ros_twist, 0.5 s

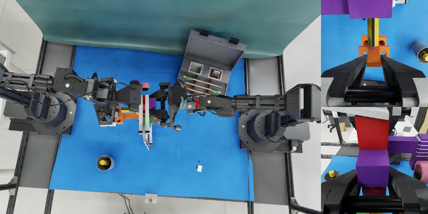R -2 44 292, -12 98 -13, 99 12 -1, 30. L -14 139 283, 1 -15 -99, -99 -10 0, 20. Camera -195 -21 1047, 25 1 -97, 8 -100 1

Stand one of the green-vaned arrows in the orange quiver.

right_twist: {linear: {x: 0.000, y: 0.000, z: 0.002}, angular: {x: 0.00, y: -0.01, z: 0.00}}
right_gripper: {position: 0.050}
left_twist: {linear: {x: -0.001, y: 0.001, z: -0.001}, angular: {x: 0.00, y: 0.01, z: 0.00}}
left_gripper: {position: 0.038}
